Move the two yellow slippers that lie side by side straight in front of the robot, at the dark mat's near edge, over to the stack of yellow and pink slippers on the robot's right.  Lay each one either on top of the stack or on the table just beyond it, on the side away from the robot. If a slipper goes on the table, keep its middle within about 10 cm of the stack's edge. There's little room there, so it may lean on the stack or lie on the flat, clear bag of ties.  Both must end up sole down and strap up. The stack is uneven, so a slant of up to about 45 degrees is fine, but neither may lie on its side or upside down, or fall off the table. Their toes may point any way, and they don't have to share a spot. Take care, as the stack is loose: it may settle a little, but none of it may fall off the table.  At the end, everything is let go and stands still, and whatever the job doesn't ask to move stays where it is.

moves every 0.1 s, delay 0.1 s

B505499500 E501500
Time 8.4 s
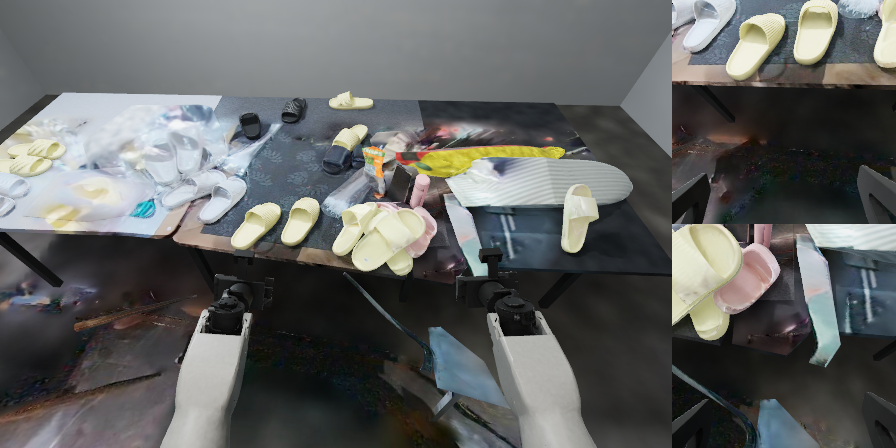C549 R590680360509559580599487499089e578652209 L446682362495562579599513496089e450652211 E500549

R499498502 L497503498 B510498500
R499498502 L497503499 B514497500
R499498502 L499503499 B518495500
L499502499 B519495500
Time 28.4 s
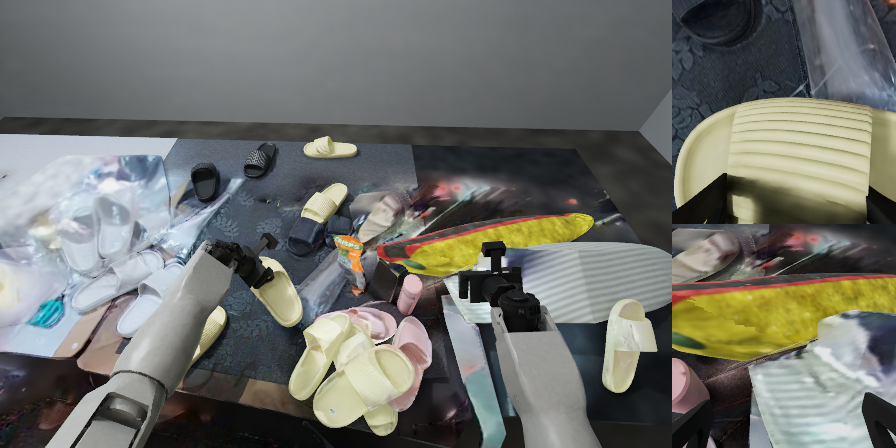C549 R588681366507559580599487500089e580659214 L448713386528587540574507433064e428642259 E500549

L516506504501482497500
L517506506501481497500
L518506506501481498500
L520507505501482498500
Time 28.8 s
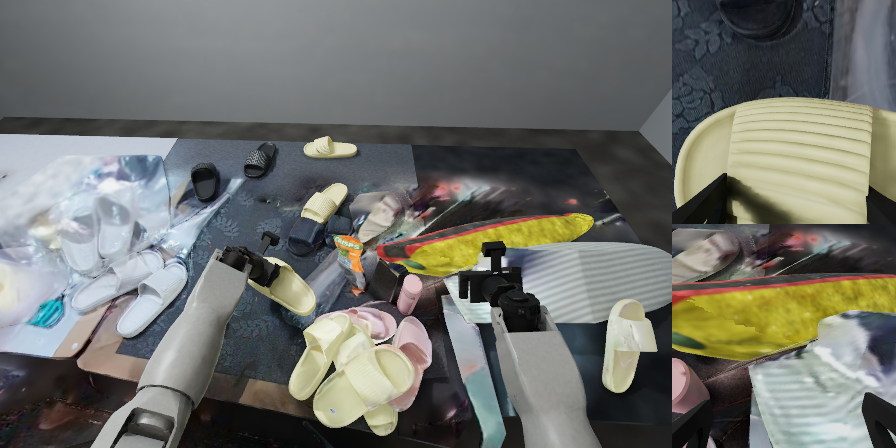C549 R588681366507559580599487500089e580659214 L450715389517586548590507457064e440647256 E500549

L528511504501484497500
L533516503500485498500
L539523500499488498500
L541526499498491498500
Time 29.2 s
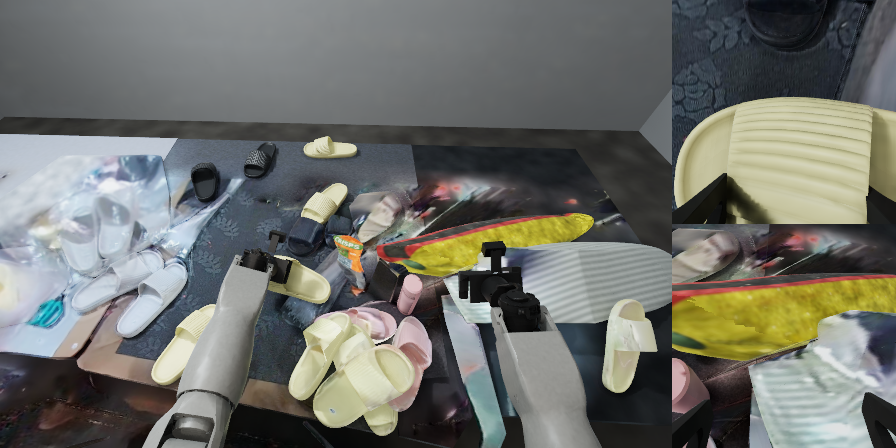C549 R588681366507559580599487500089e580659214 L457719391505585552597507479064e456649257 E500549

L535523499498493498500
L527524501498494499500
L523525505498495500500
L515515506499497500500
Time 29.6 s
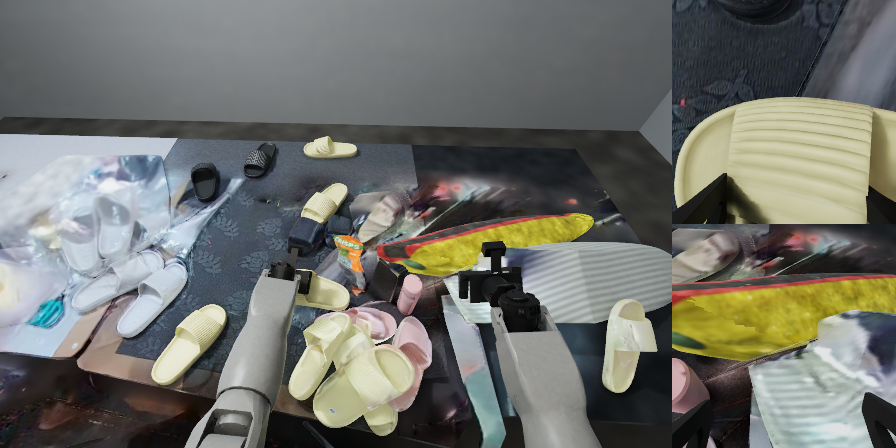C549 R588681366507559580599487500089e580659214 L468732389502587548599505487064e467648259 E500549

L510512506
L505514505500499500500
L502512504
L502506504
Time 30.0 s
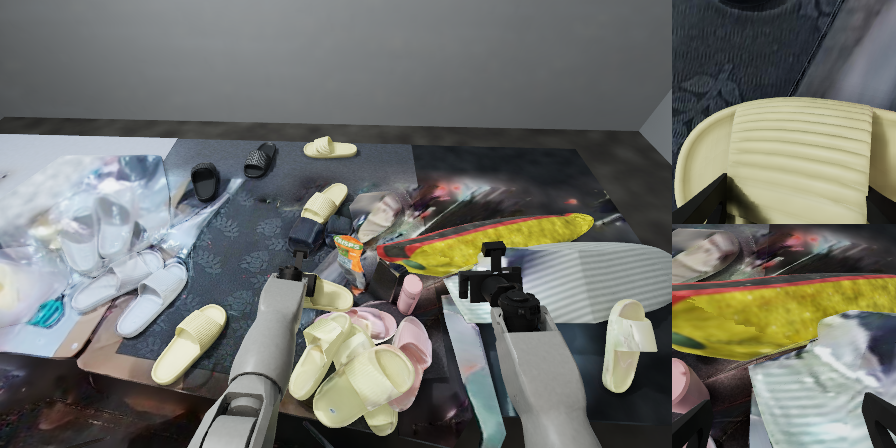C549 R588681366507559580599487500089e580659214 L470738389500588547599506489064e470646264 E500549

L503503502501500499527
L503500503501500499527e495501502
L501500502500500500518e494501501
L498500501
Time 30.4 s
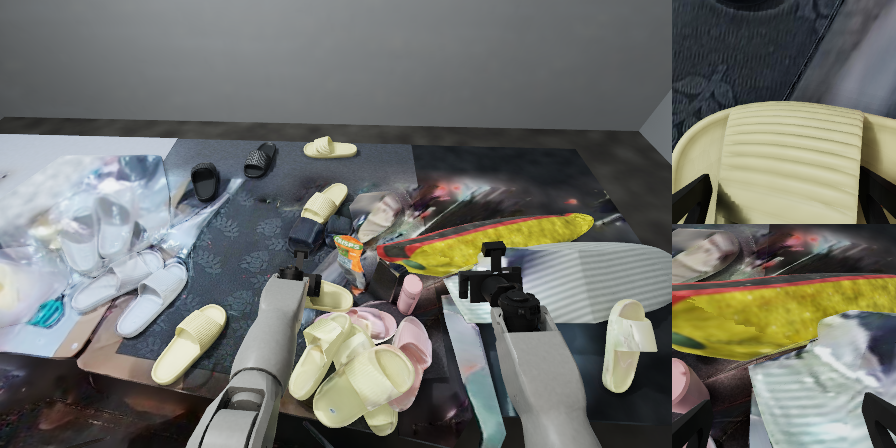C549 R588681366507559580599487500089e580659214 L473738390502588548599504489088e470645264 E500549

L495492497502500501500
L495484492504500500500
L495471486508501500500
L494468475508501500500
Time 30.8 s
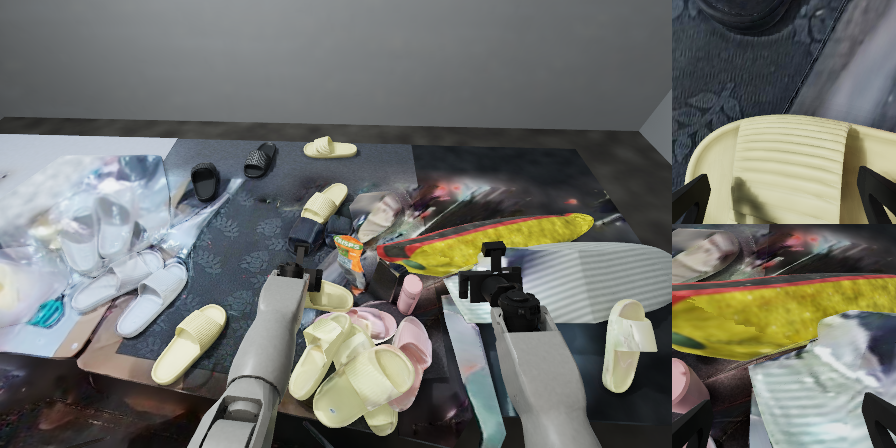C549 R588681366507559580599487500089e580659214 L472728391502584554599504489089e468649257 E500549

L487465473510501499500
L482461478512501499500e476519450
L482468485510500500500e478512464
L485479489507500500500
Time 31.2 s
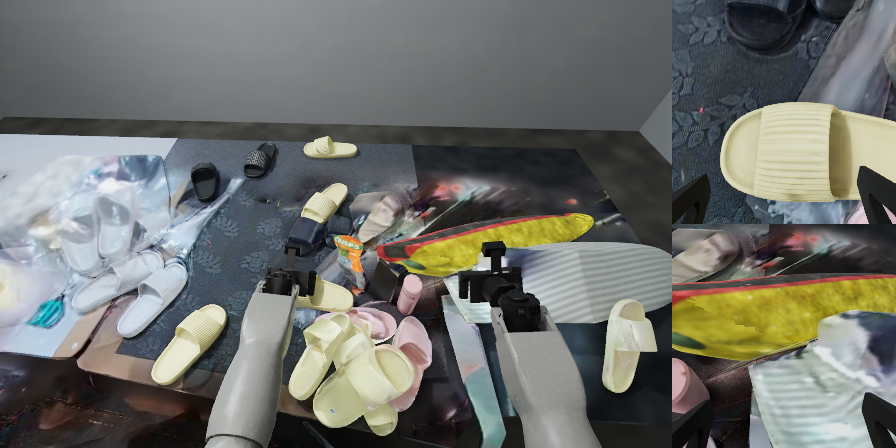C549 R588681366507559580599487500089e580659214 L466714382504576565599504489089e463655241 E500549

L494490495504500500500
L502498498
L504501500
L505501500
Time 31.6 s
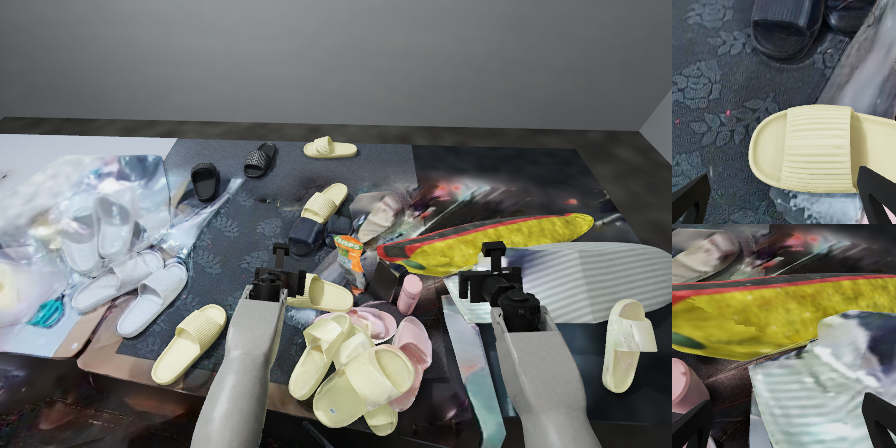C549 R588681366507559580599487500089e580659214 L462711381503574568599505490089e460657237 E500549

L504501500
L504502500
L503501500
hold
hold
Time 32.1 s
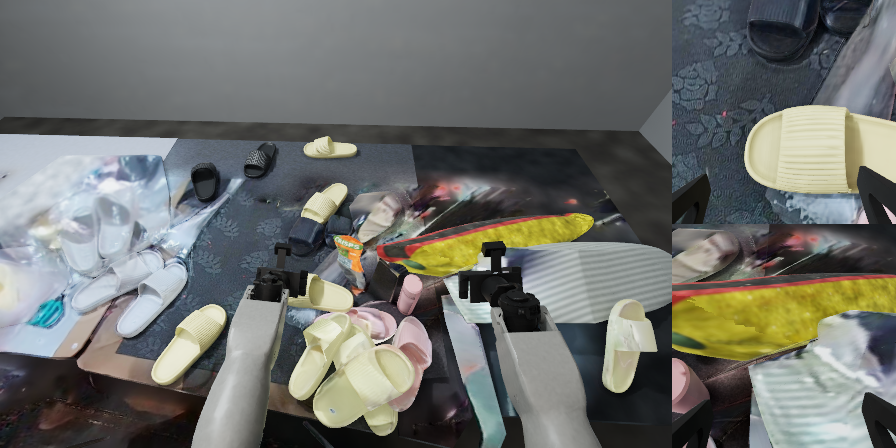C549 R588681366507559580599487500089e580659214 L464711381504574568599504490089e459657236 E500549

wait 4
L497502499499502501500
L495502498499504502500
L487502496498509504500
L478503494497512506500
L466503493497514509500
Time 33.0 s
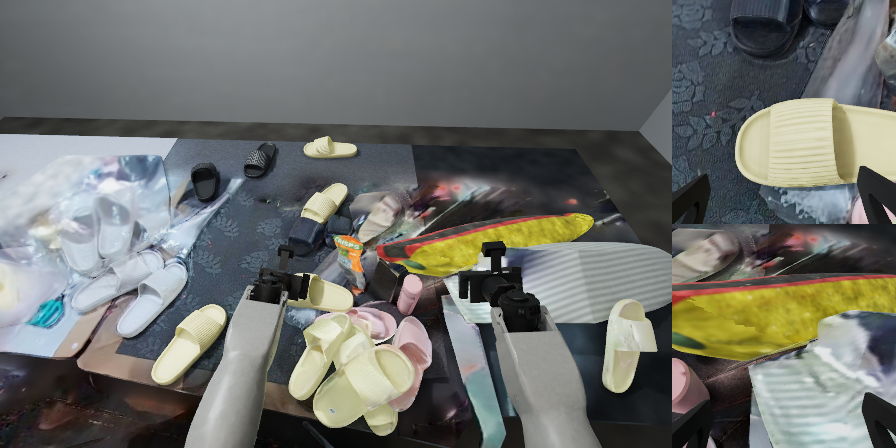C549 R588681366507559580599487500089e580659214 L465713378511576564597506477089e452656236 E500549

L463502493497516510500
L463500494497517510500
L462499495497517510500
L464499495497517510500
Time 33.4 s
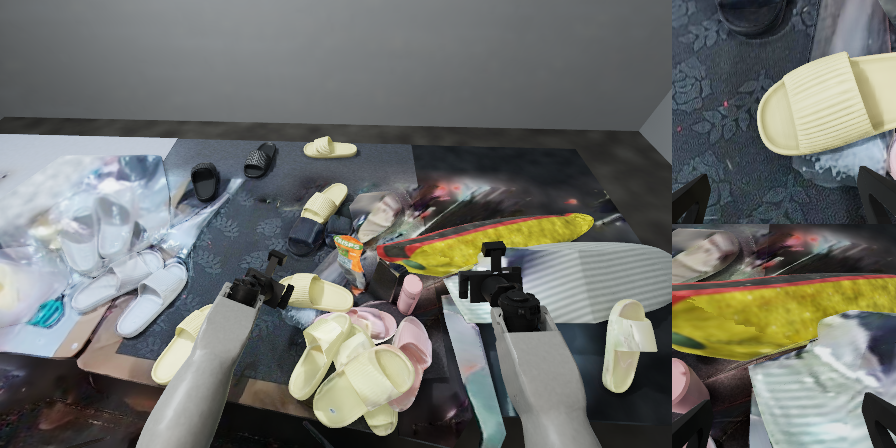C549 R588681366507559580599487500089e580659214 L454714375517580557588514454089e433652237 E500549

L465499494497517510500
L464500494497517510500
L464501494497517509500
L464500495497517509500
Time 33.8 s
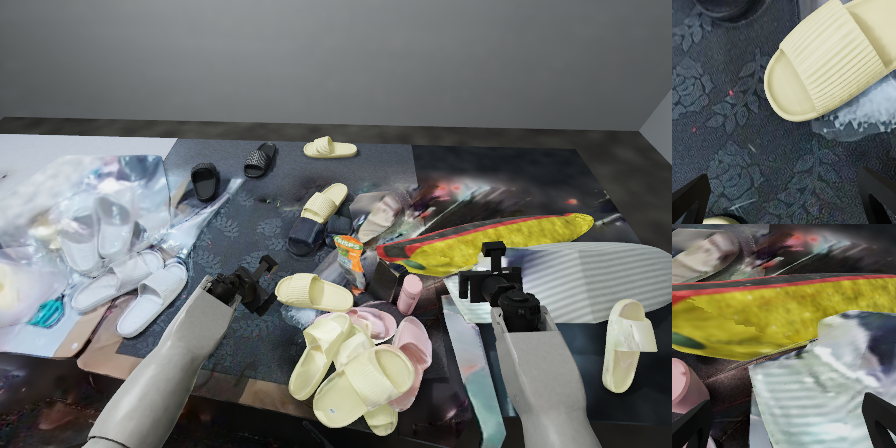C549 R588681366507559580599487500089e580659214 L445715371522585548571520433089e417645240 E500549

L465499496497517510500
L466499496497518510500
L467499496497518509500
L466499496497517509500
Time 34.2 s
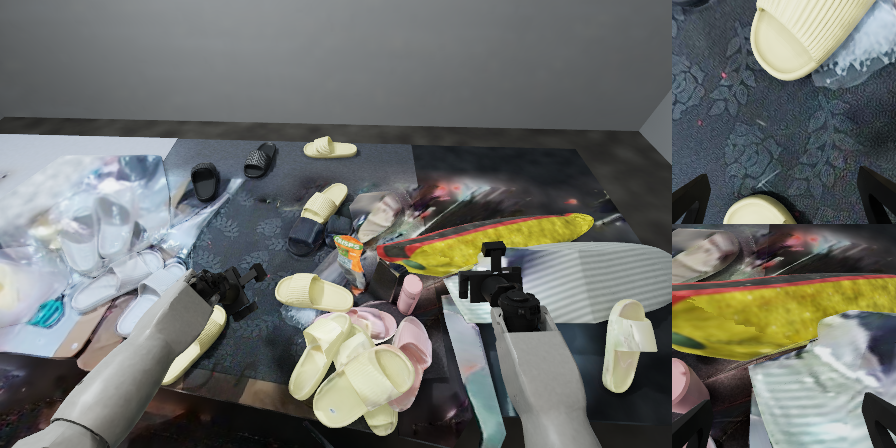C549 R588681366507559580599487500089e580659214 L435716367523590537548523416089e406637243 E500549

L466499495497517509500
L468499494497517509500
L468499494497517508500
L468500495497517508500
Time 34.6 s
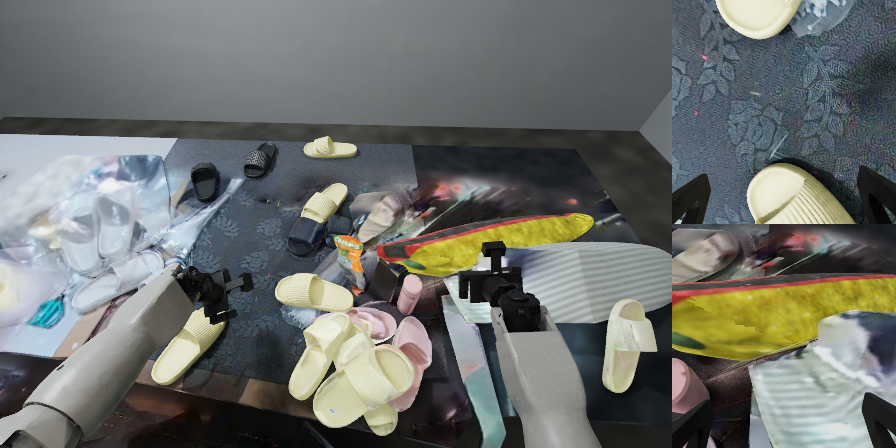C549 R588681366507559580599487500089e580659214 L425717363522594527523522405089e399631247 E500549

L468500495497517509500
L469499495497517509500
L470499494496517508500
L469499494496517509500
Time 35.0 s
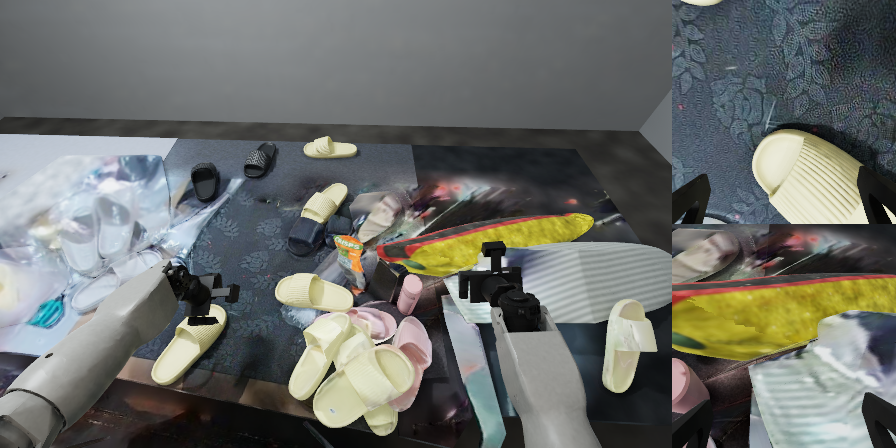C549 R588681366507559580599487500089e580659214 L415718359517597517496518402089e395626249 E500549

L469500495497517509500
L480499498499510505500
L482499498498509504500
L482501495497511505500
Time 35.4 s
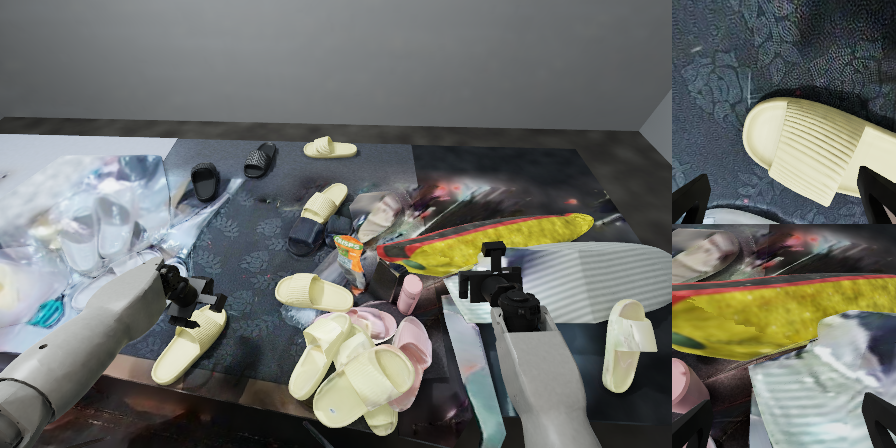C549 R588681366507559580599487500089e580659214 L407719357512599511477514404089e393622251 E500549

L481500497498511506500
L485498500499505504500
L487498499499504503500
L489500498499506503500
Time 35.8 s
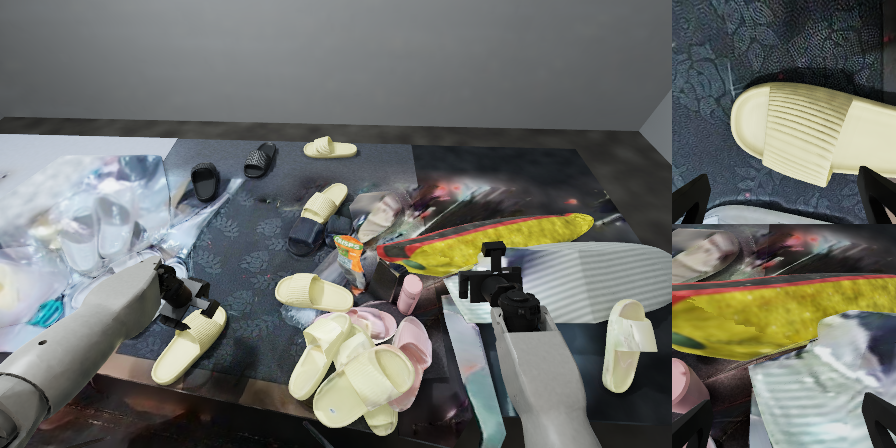C549 R588681366507559580599487500089e580659214 L403719356508599507466510406089e392621252 E500549

L488500498499506504500
L487500498499505504500
L489499499499504503500
L490499499499504502500
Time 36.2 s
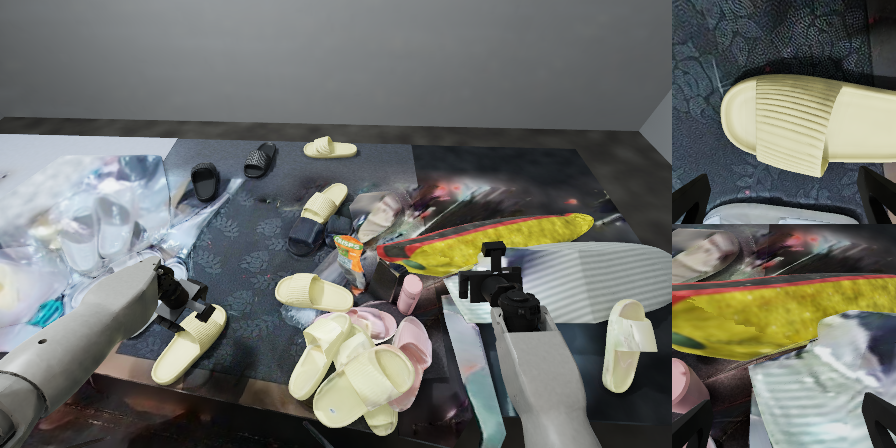C549 R588681366507559580599487500089e580659214 L400720354505600505459507409089e391620253 E500549

L490499499499505503500
L492500500500503502500
L494499501
L495499500
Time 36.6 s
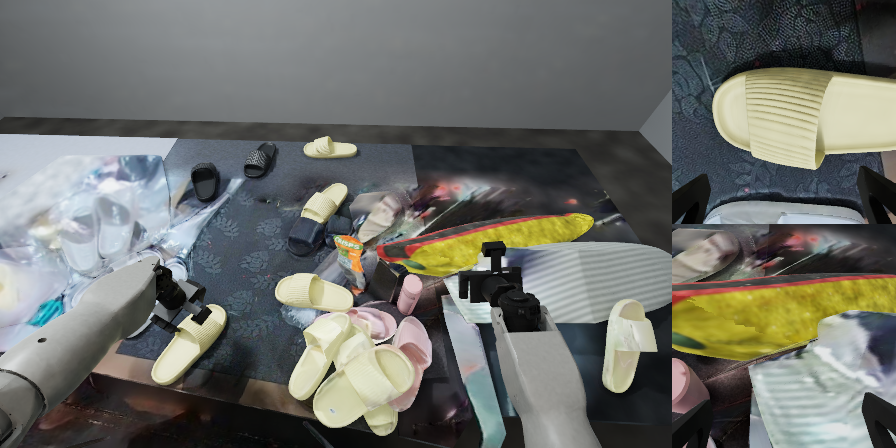C549 R588681366507559580599487500089e580659214 L398720354504600504455505411089e391619253 E500549

L496500500
L497500500
L498500500
L498500500
L498500500
L498501500
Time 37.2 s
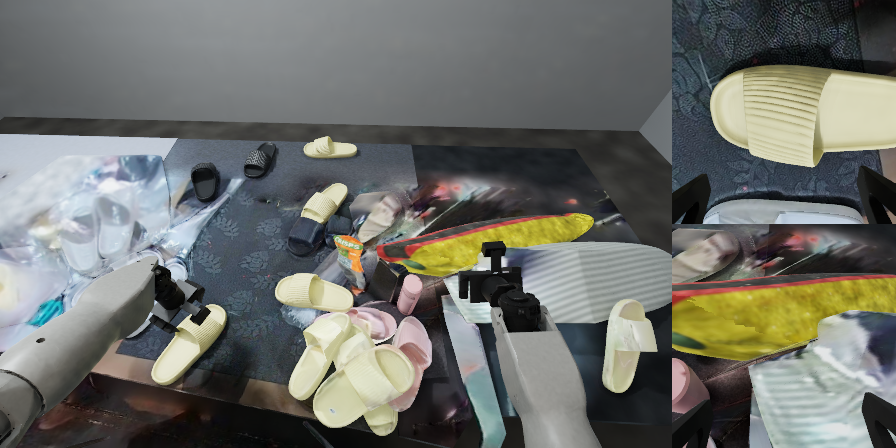C549 R588681366507559580599487500089e580659214 L397719354503600504455505411089e391619253 E500549

hold
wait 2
L499512503
L497524505
L499534507
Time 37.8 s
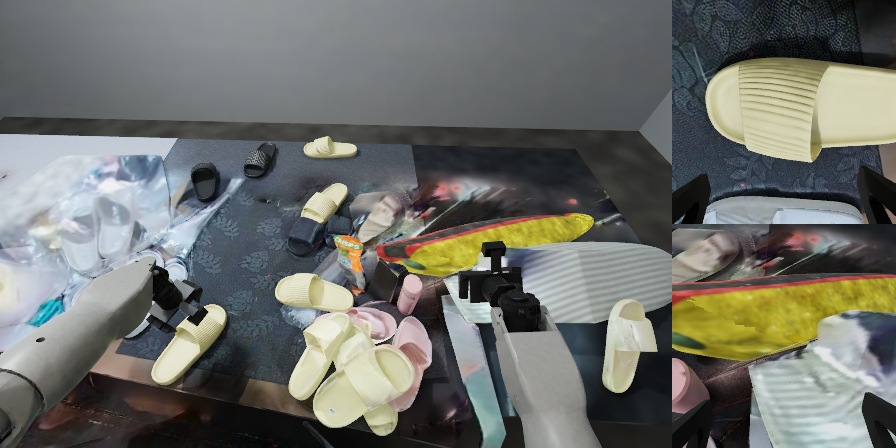C549 R588681366507559580599487500089e580659214 L393722354502600504456505411089e393621255 E500549

L509539506
L511532505
L510529505
L506531505
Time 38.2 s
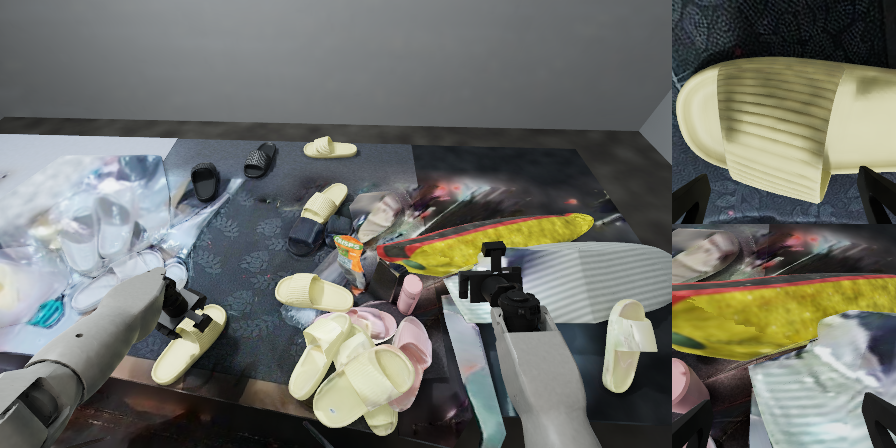C549 R588681366507559580599487500089e580659214 L395736356503600504455505411089e402625261 E500549

L502525504
L507518502
L509508503501501500494
L509505502500501500494
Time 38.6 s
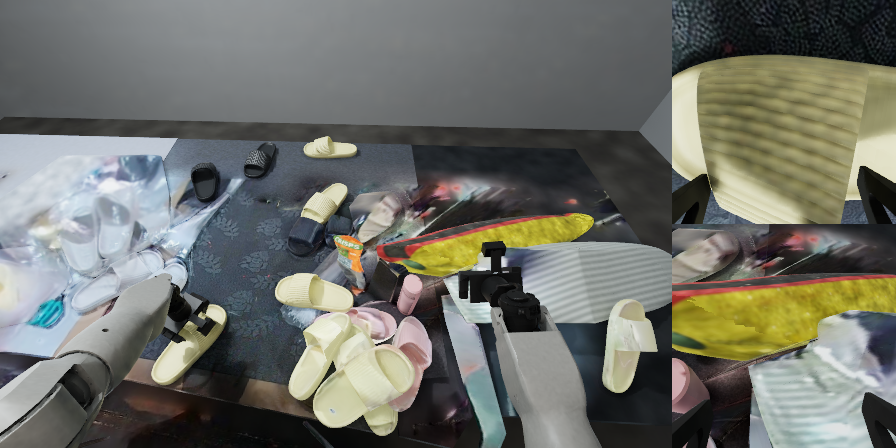C549 R588681366507559580599487500089e580659214 L394742356502600504455505411088e408627265 E500549

L504502501500500500488
L502502501500500500488
L503502500500500500488
L502502500500500500488
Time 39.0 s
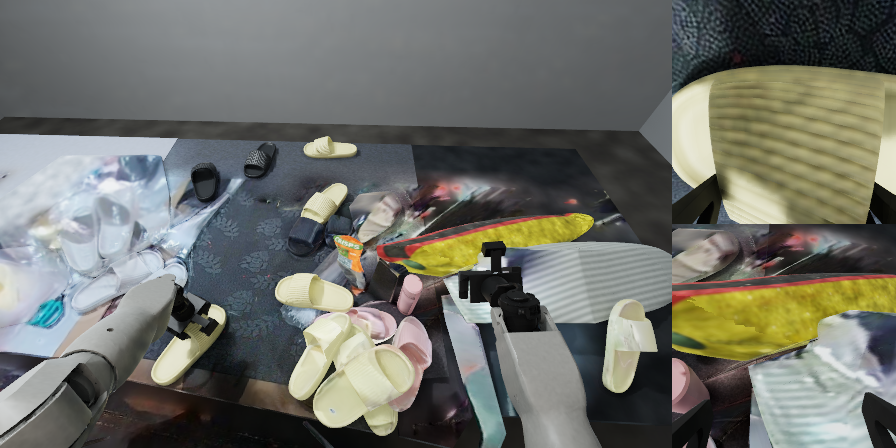C549 R588681366507559580599487500089e580659214 L395743357503600505455506411071e409628265 E500549

L501491499500500500488
L502479500500500500488
L500460501501500500488
L492448500501499500488
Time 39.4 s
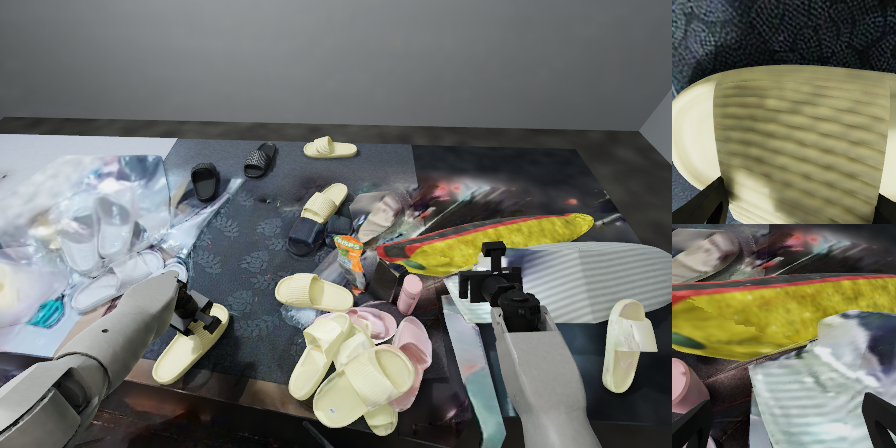C549 R588681366507559580599487500089e580659214 L399738357502600504453505412063e405626263 E500549

L489453499501499500494
L491465499501499500494
L496483499500500500494
L499495499500500500504
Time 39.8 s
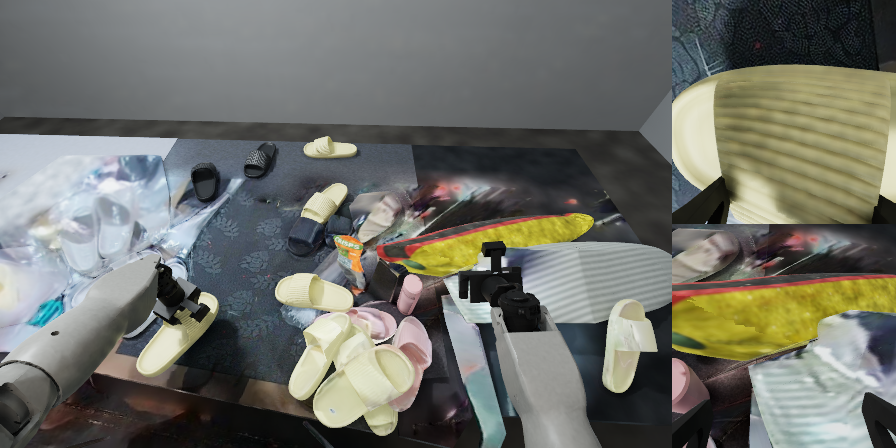C549 R588681366507559580599487500089e580659214 L394720358501600505455505411062e394620256 E500549

L502501500
L502502500
L502501500
L502501500
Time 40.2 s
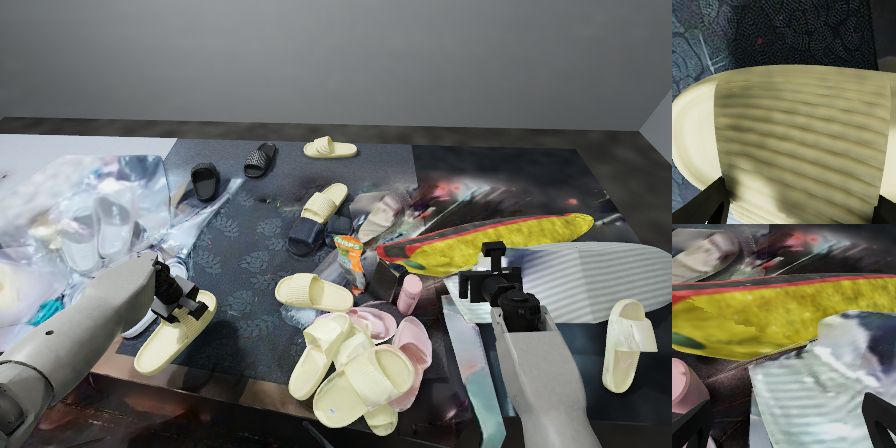C549 R588681366507559580599487500089e580659214 L395720357502600505455505411062e393620256 E500549

L502501500
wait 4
L506499500500502500500
L511497499500503499500
L523492499499506499500
L530489498498508499500
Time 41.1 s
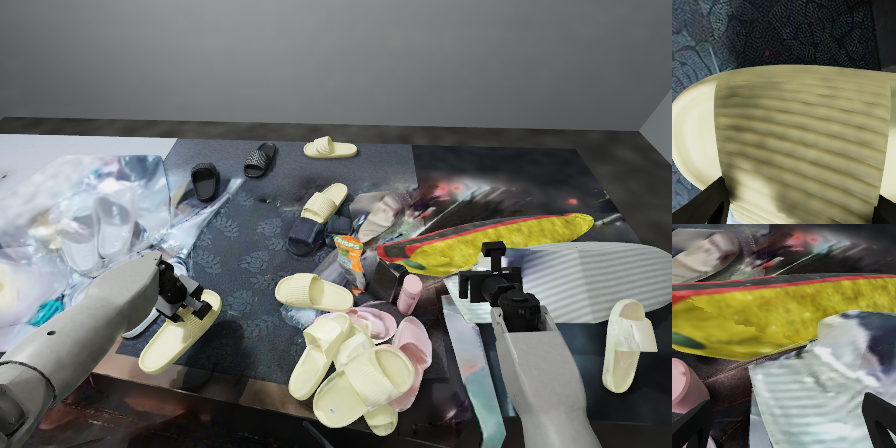C549 R588681366507559580599487500089e580659214 L400719357503600504452505413062e393620256 E500549

L525490499499507499500
L525490500500506499500
L527489498499507500500
L530487498499509500500
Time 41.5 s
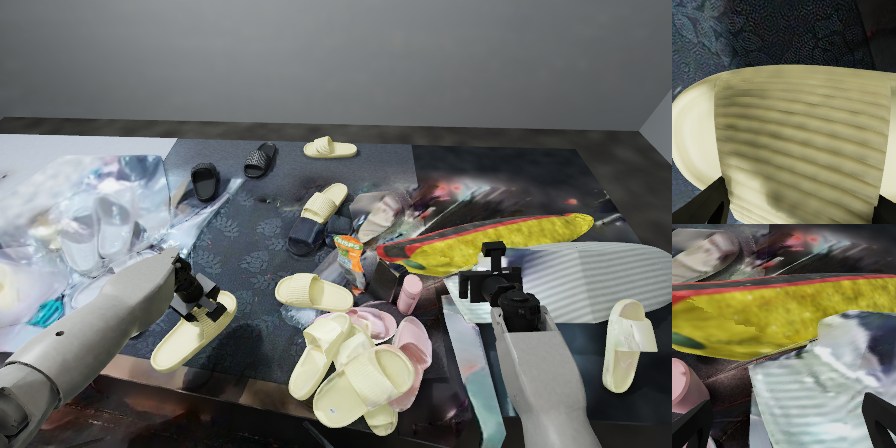C549 R588681366507559580599487500089e580659214 L412716355504600501443503418062e393620256 E500549

L522490500500506499500
L522491500499506499500
L527489500499508500500
L533487501499509500500
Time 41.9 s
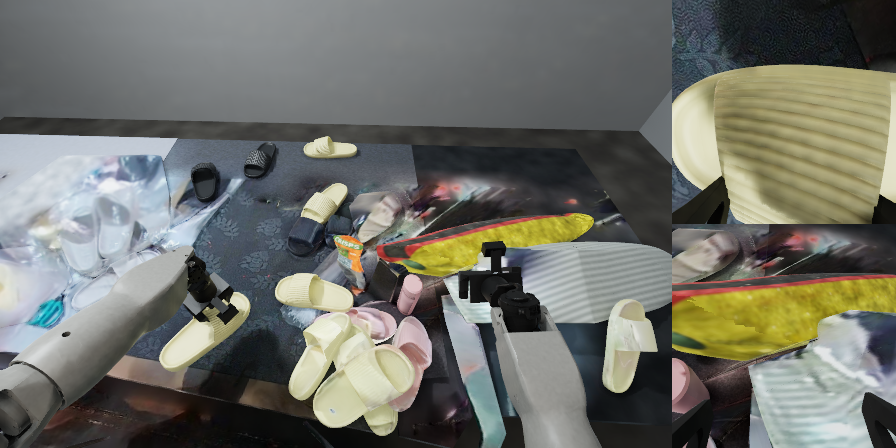C549 R588681366507559580599487500089e580659214 L421712353504600498436501423062e394620256 E500549

L528489504500507499500
L528492503500507499500
L530493501500508499500
L535492500500509499500
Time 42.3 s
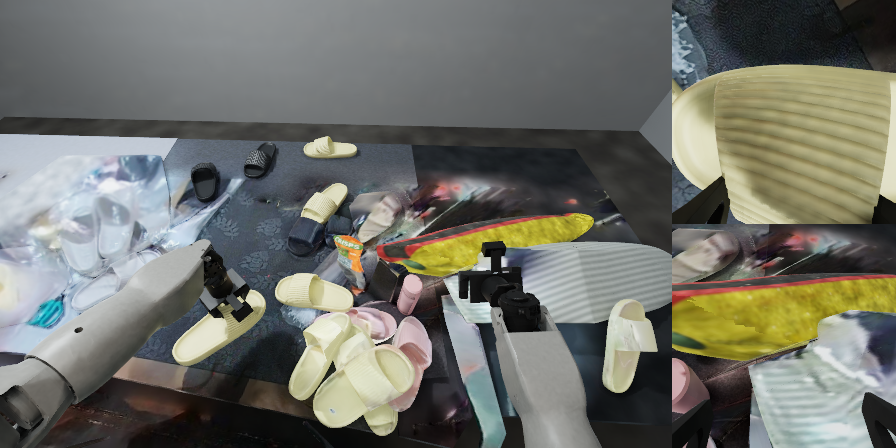C549 R588681366507559580599487500089e580659214 L433708354506600497429502429062e396621258 E500549

L527494502500507500500
L529496502501507500500
L531497502501508500500
L535497501500510500500
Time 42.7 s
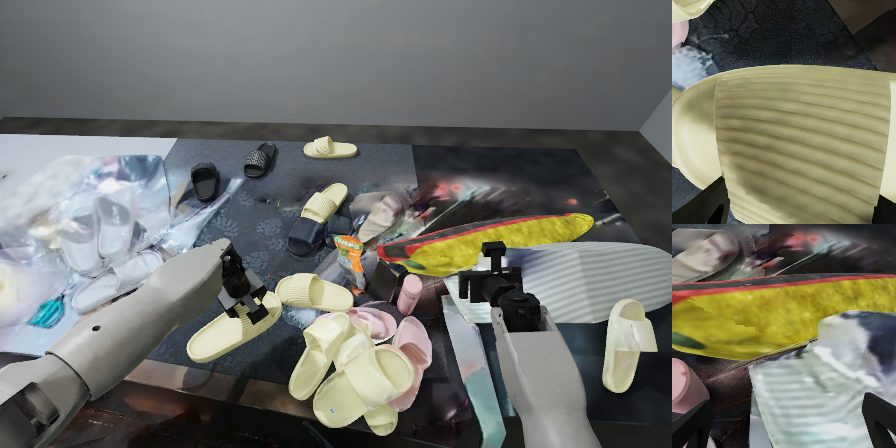C549 R588681366507559580599487500089e580659214 L444708353506600496423502437062e399623260 E500549

L528496503500507499500
L529495504501507499500
L531498501501508500500
L536497502501510500500
